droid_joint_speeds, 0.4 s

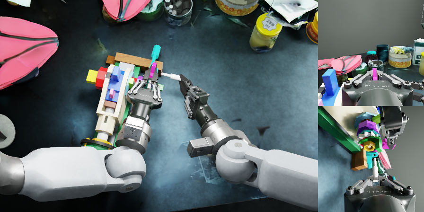R joints -51 43 -34 107 -16 -36 20, 519 -132 107, 93 21 -31, 36 -26 90, 13. L joints -4 -62 95 -102 -73 -26 -58, 548 -62 164, 87 -44 -23, -46 -88 -6, 10. Camera 91 33 1278, 30 -7 -95, -23 -97 0

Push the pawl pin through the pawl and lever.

[0.02, 0.02, 0.00, -0.03, -0.03, 0.03, -0.02, 1.00, 0.00, 0.00, 0.00, 0.00, 0.00, 0.00, 0.00, 1.00]
